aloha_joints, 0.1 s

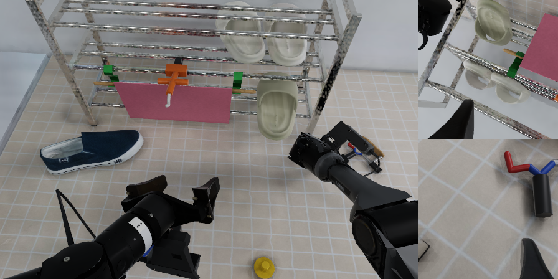R joints 18 127 -87 -56 55 106, 489 -284 46, 41 -56 -72, -80 -60 1, 36. L joints -64 63 -51 58 40 84, 254 69 284, 81 -39 -44, 20 89 -42, 99. Camera 10 11 764, 58 5 -81, 8 -100 0
[-1.124, 1.091, -0.896, 1.012, 0.705, 1.458, 1.00, 0.318, 2.210, -1.524, -0.979, 0.956, 1.848, 0.36]

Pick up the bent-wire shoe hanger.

[-1.123, 1.092, -0.899, 1.015, 0.704, 1.468, 1.00, 0.313, 2.220, -1.556, -1.006, 0.986, 1.885, 0.36]
